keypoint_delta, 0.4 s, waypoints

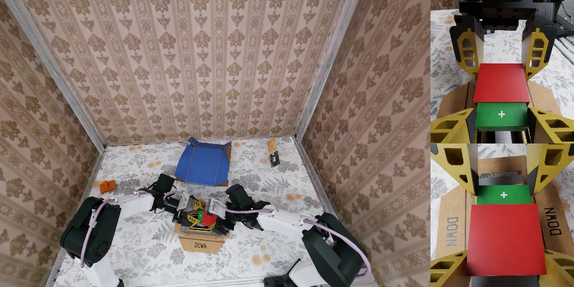R -10 811 326, -68 72 13, 20 1 98, 54. L -80 797 339, 90 40 -18, -18 -2 -98, 47. Camera 896, -1 74 67, 100 1 0

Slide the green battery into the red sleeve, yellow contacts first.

R498497500507500545491498464 L505495500505506542491502468
